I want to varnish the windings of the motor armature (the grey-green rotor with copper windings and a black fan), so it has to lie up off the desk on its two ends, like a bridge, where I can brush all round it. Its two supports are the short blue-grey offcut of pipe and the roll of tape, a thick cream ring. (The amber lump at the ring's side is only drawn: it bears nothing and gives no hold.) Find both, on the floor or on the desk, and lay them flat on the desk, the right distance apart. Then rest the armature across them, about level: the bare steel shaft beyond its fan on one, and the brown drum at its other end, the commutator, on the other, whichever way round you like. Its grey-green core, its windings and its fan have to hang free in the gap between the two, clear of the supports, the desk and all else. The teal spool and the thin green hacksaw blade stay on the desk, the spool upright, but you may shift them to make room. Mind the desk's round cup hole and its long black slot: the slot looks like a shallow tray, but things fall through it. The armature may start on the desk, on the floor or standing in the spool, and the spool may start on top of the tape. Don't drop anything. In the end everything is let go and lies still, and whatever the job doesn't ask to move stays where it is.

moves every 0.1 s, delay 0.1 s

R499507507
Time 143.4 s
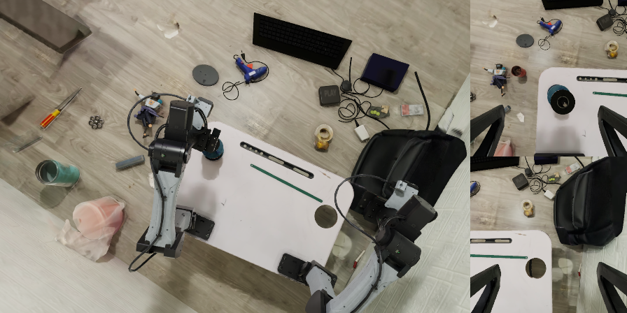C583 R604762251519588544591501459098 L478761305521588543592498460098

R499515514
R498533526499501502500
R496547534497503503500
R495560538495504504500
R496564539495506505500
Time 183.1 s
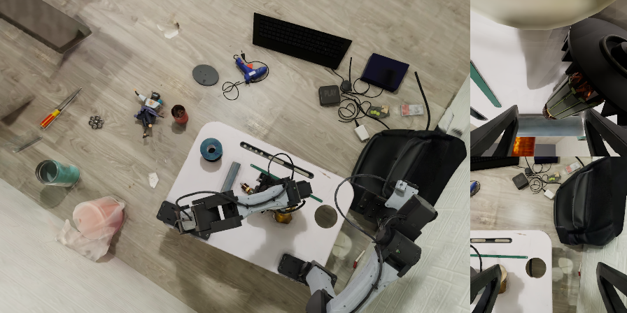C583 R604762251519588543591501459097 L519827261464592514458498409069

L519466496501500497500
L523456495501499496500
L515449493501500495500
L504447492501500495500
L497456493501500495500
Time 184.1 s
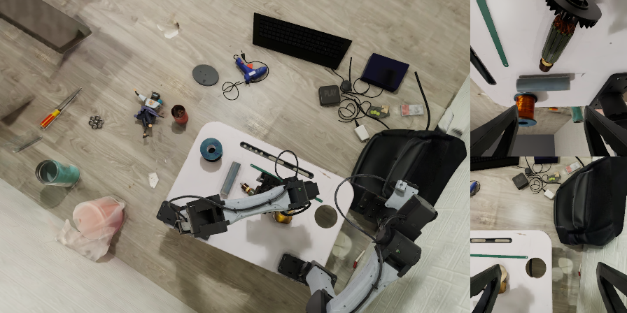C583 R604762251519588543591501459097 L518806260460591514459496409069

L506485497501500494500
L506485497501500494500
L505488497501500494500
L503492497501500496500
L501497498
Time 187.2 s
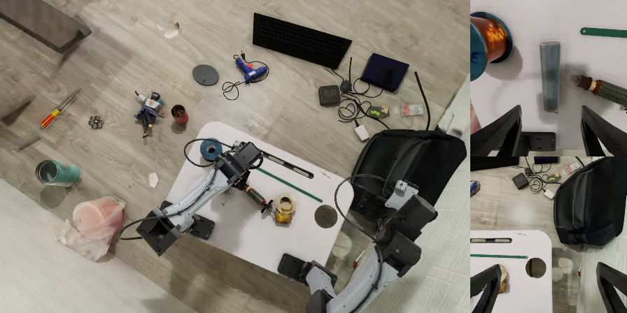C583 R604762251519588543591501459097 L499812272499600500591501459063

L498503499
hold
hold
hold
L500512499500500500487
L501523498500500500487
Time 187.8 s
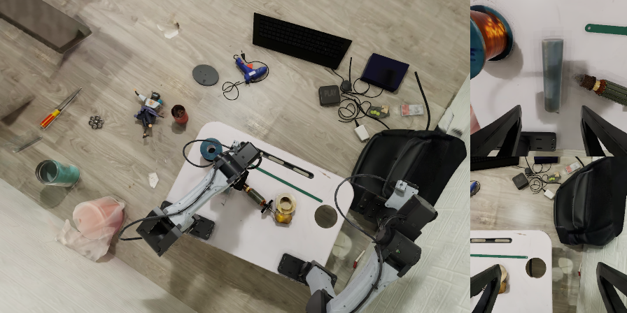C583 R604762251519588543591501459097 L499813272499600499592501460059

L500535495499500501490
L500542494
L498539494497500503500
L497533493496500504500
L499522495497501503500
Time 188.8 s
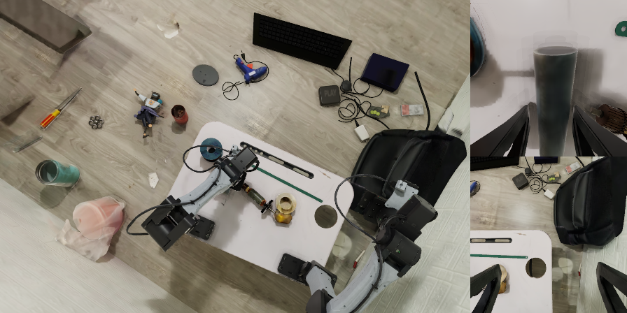C583 R604762251519588543591501459097 L498832272500600500592500462046

L500504497
L500504497
L501503497
L501501498
hold
hold
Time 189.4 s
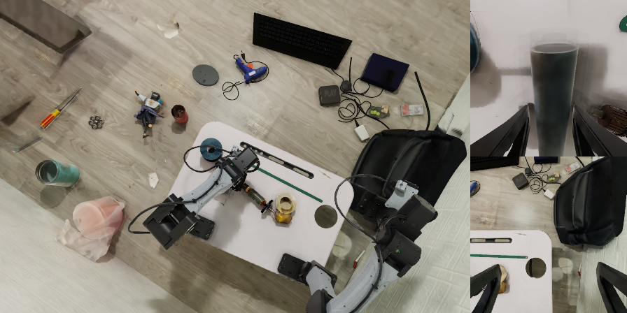C583 R604762251519588543591501459097 L498833271499600499592501461046

hold
L500500500500500500460
L500500500500500500460
L500500500500500500473
L500500500500500500473
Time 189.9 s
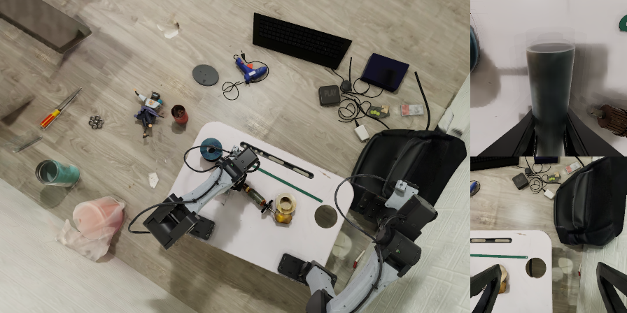C583 R604762251519588543591501459097 L498833271499600499592501461027

L500499500500500500473
L500495500
L500491500
L502483501
L503476503
L507460507504500497490
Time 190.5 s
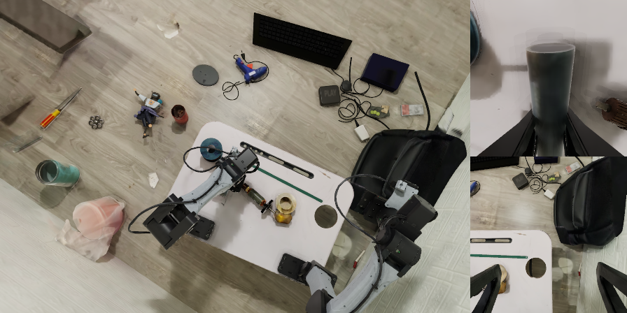C583 R604762251519588543591501459097 L496832269495600495592503461027

L510447510505500495490
L516449498506492494490
L520458485506484495490
L522480467505469496490
L524497459505456496490
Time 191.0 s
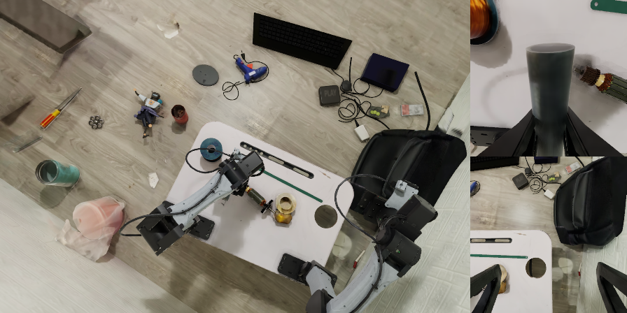C583 R604762251519588543591501459097 L500817264495600496594503466027

L521509457504451497490
L515518457501449499490
L510516468501457499490
L506514477500466500490
L502509489500478501490
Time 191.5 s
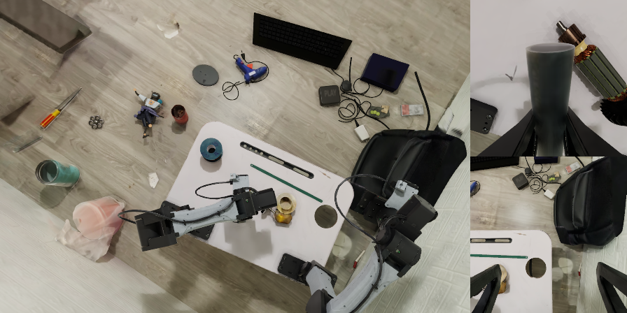C583 R604762251519588543591501459097 L508821247500600499599501510027

L499505496500486501490
L499502499501492500490
L499501500501496500490
hold
hold
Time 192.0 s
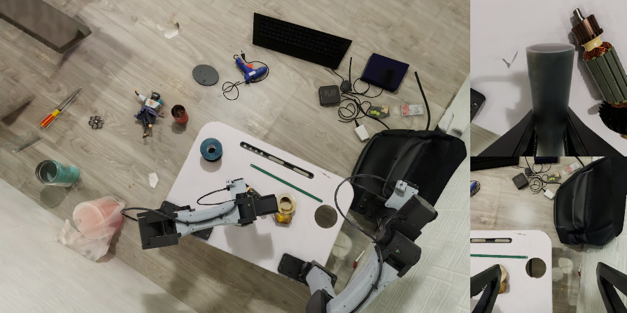C583 R604762251519588543591501459097 L508823245499600499597501525027

hold
hold
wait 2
L500505494
L500510486
L498516483
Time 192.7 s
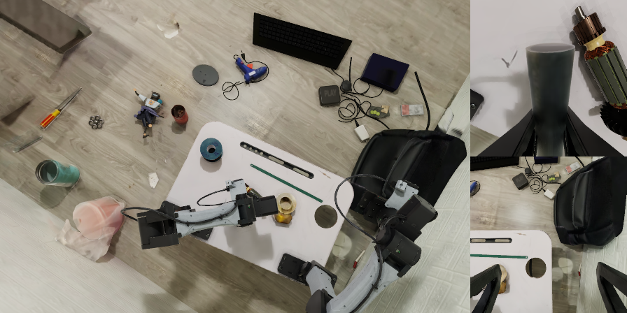C583 R604762251519588543591501459097 L508824243499600499597501525027

L498519486
L498518493
L497516497
L497510499
L498505500
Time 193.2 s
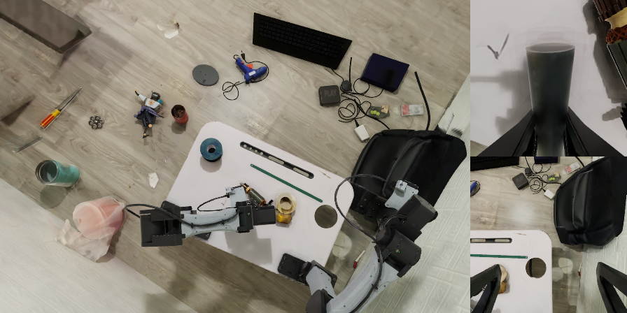C583 R604762251519588543591501459097 L508831239500600500597500526027

L499502500
hold
L499503500
L499505500
L499505500500500501533
L499503500500500501533
L499501500500500501526
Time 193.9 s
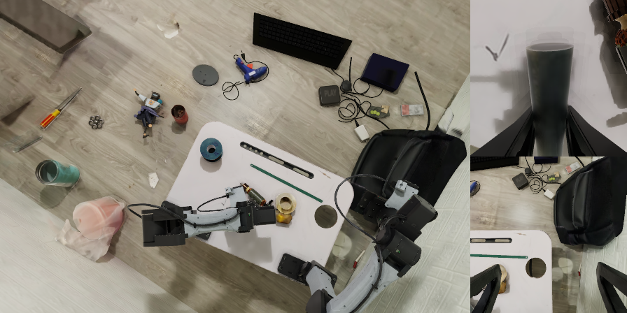C583 R604762251519588543591501459097 L508832239499600500597501526046

hold
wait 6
L501496500
L501492500
R490504501499498499500 L502484500
R481508501498496499500 L505477500
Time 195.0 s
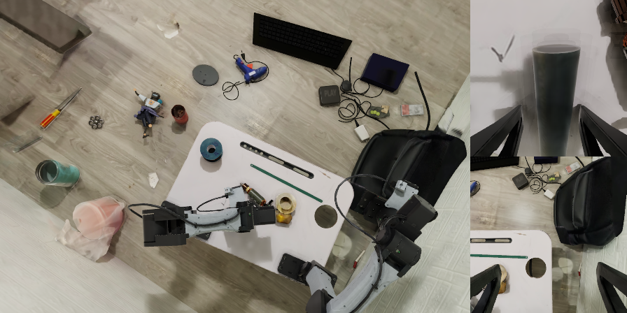C583 R604762251519588543591501459097 L506833239496600499596504526059

R461518500494490497500 L509465505501501494500
R448526501491486496500 L509457510502502493500
R440533500488482494491 L503448526504506491500
R440537500486480493491 L496444540507510490500
R441540500484477492488 L490441551510516490500
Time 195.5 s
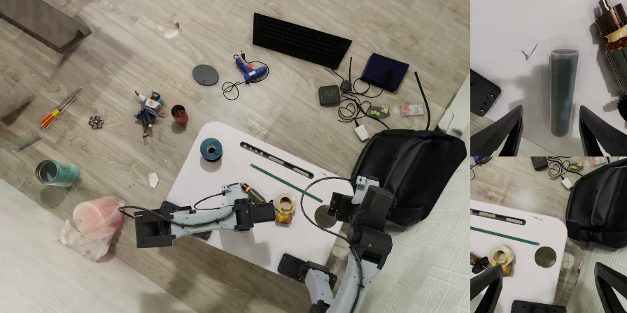C583 R583770252512592537598494483091 L503820243495600500596505526059

R442540500484475492492 L487441555513522491500
R442542500483472493489 L484442557516526492500
R441545501481470494492 L481442558518529494500
R439546501482469496488 L478442558519530496500
R438546501484468497491 L477442557520531498500
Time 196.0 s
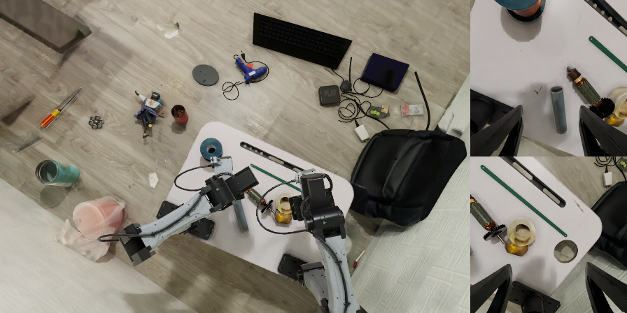C583 R556786252507598520595488527073 L496798265506599515599492510059

R437548499485468499492 L475442556520532500500
R436549498485468501495 L475442554520532501500
R442547496486473502500 L476443552518531502500
R448544495488477502500 L479446551516530503500
R463535494491484502500 L482451546514527503500
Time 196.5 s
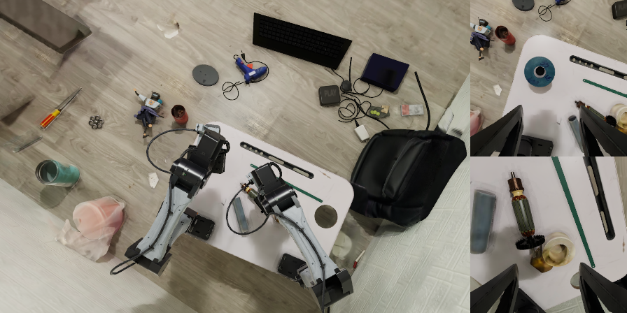C583 R531803255504600506577493564062 L484777290513593535598493484059

R474529493492489502500 L485454541512524502500
R486519493494494501500 L491464529509519501500
R492514493495496500500 L495470522508515500500
R496510494496497500500 L499480510506511499500
R496510494496497500500 L501485505505508498500
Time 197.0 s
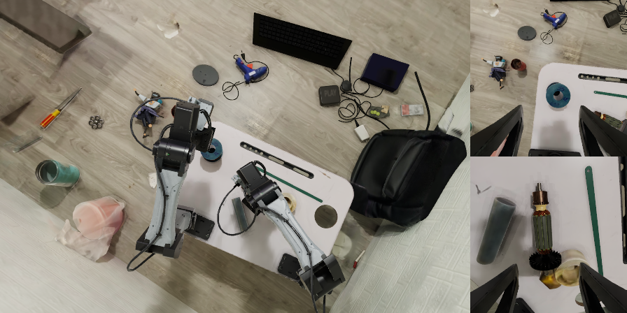C583 R524810255502600502570498571062 L478765305517590541594499465059

R496510494496497500500 L502488501504506498500
R496510495497498500500 L502488501504504498500
R497508495497498500500 L501489501503503498500
R499504497 L501489501503502498500
R499502498 L501491501503502498500
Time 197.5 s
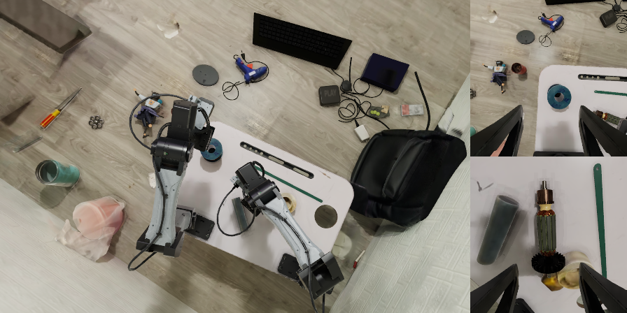C583 R523812254501600499569500573062 L478763305519589542592499461059

L501495500
L500497500
L500498500
hold
hold
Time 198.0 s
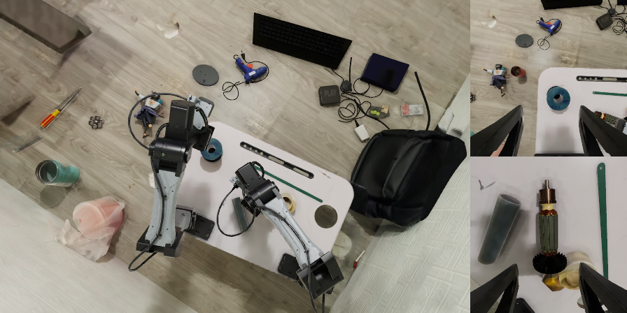C583 R523812254501600498568500573062 L479762305521588543591498459059

hold
R500511501
R500522502
R501535500
R502542499499499499500
R503537498
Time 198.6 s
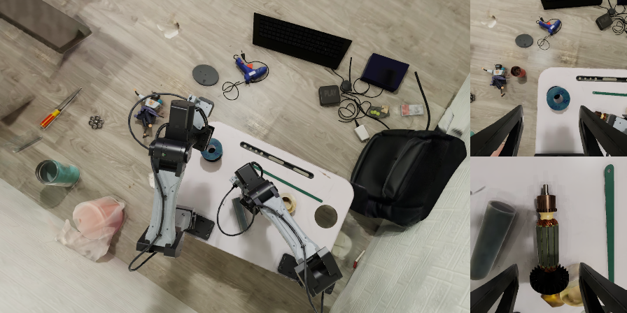C583 R522821255500600500568500573062 L479762305521588543591498459059

R503528497
R502517499
R501512500
R501506500
R501503500
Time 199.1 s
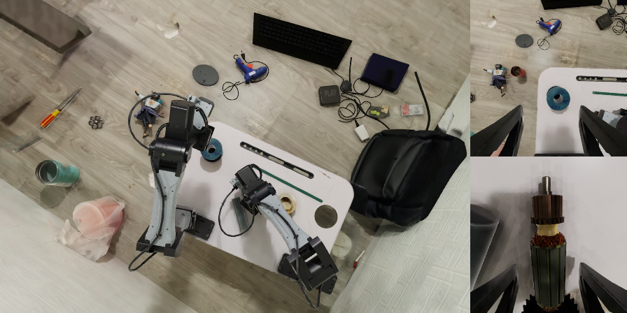C583 R523831254501600499567500574062 L479762305521588543591498459059

hold
hold
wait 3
R501500501500500500460
R501500501500500500460
R501500501500500500460
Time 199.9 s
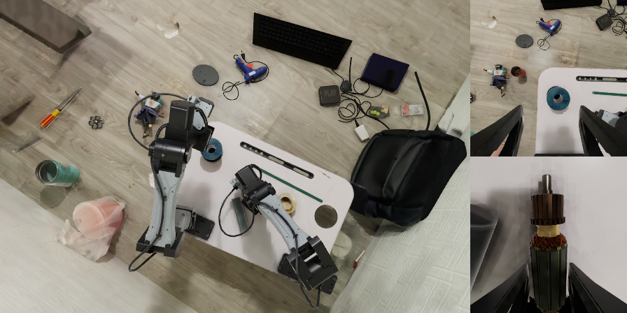C583 R523832254501600499567500574035 L479761305521588543591498459059

R500500500500500500471
R500500500500500500471
R500500500500500500471
R500495500
R500491500
R500482501
R499474502
R497462504
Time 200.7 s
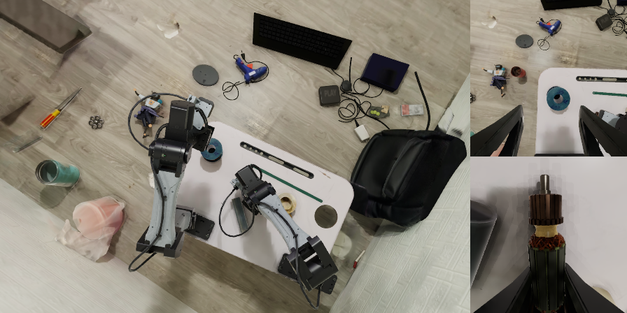C583 R524831253503600496567501574029 L479761305521588543591498459059

R493452510505499503490
R489453514507490508490
R489458514508481511490
R490467504506468514490
R493474496505459515490
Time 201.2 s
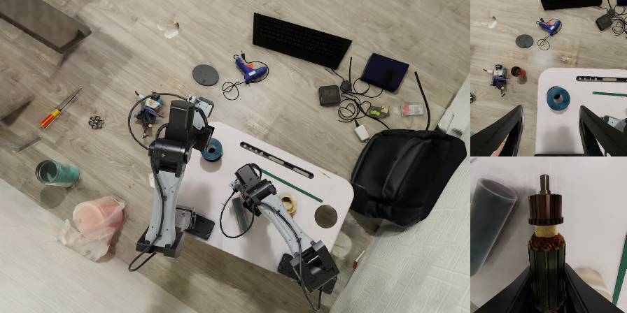C583 R524824251503600493558504581029 L479761305521588543591498459059

R494476491506453517490
R496479484506449517490
R495480484507451517490
R494479485507453517490
R494480488507463514490
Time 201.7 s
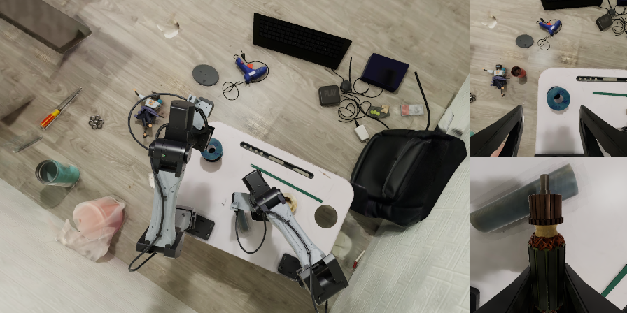C583 R523820245491599491504509599029 L478761305521588543591498459059

R494480491507472512490
R495483495506483509490
R495484499505490508490
R496486500504495506490
R496486501503498506490
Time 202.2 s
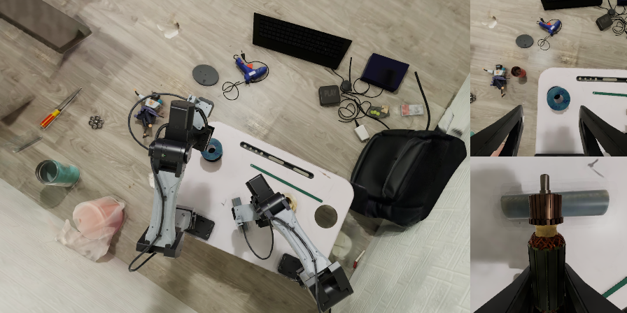C583 R523819242485598490475506597029 L478761305521588543591498459059

R496486502503500505490
R496486502503501505490
R497487502503501504490
R498491502502501503490
R498495502
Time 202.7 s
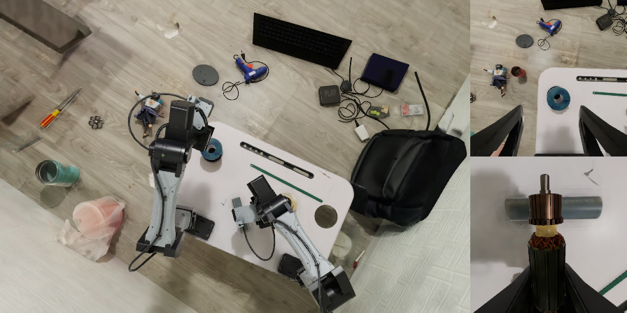C583 R522816242482598492473502596029 L478762305521588543591498459059

R499497502
R499498502
R499498502
R499498502
R499498502
R499498502
R499498502
R499498502
R499498502
hold
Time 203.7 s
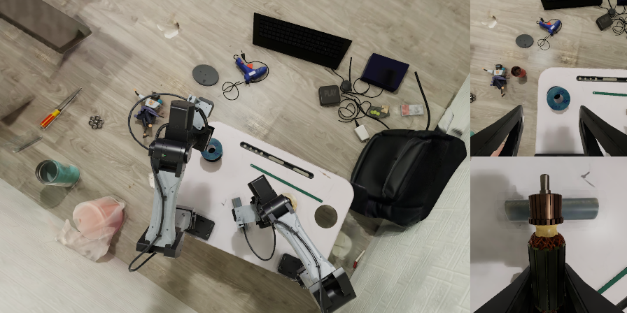C583 R522816243481598493473502596029 L478762305521588543591498459059

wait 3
R501509500
R503517500
R504526499
R507535492497499498490
R508535488495499497490
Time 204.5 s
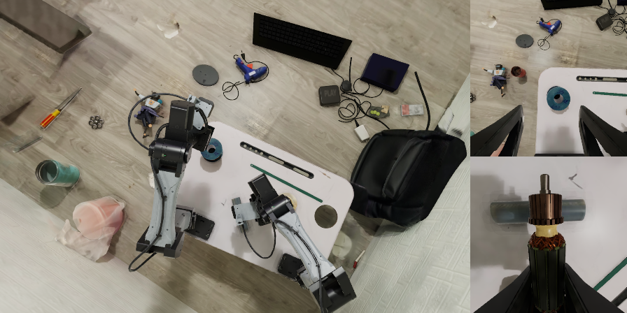C583 R521817246478597498474496597029 L478762305521588543591498459059

R508532488494499496490
R507525489494499496490
R507521489494499496490
R507518489495499497490
R506518489495499497490
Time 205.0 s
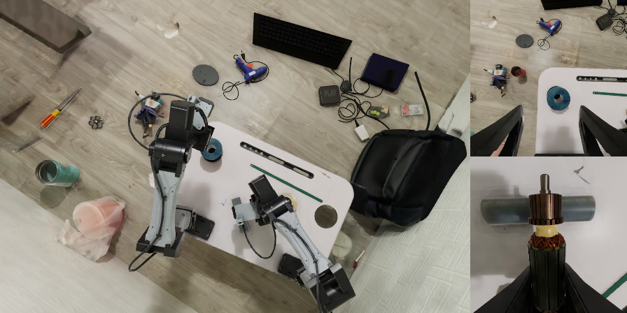C583 R521822245478597498474497597029 L478762305521588543591498459059

R507518489495499497490
R506517490495499497490
R505515491496499497490
R503511495497499498490
R501506498
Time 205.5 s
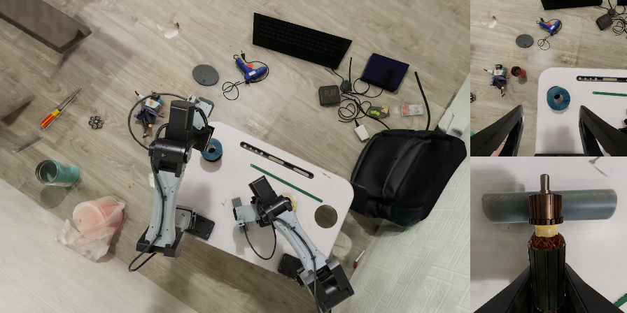C583 R523826243480598494474501597029 L478762305521588543591498459059

R500503499
hold
hold
R500501500500500500540
R500501500500500500540
R500501499500500500532
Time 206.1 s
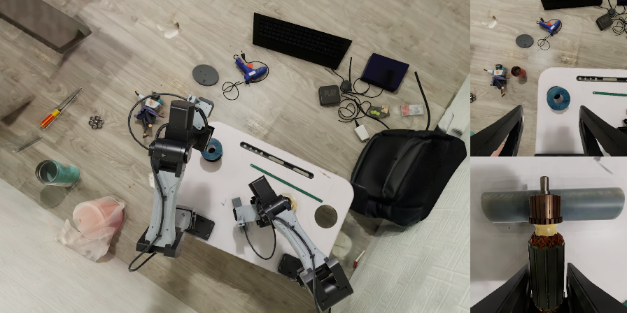C583 R522827243480598493474502596052 L478762305521588543591498459059

R501502499
R501502499
R502502499
R502502498
R502497499
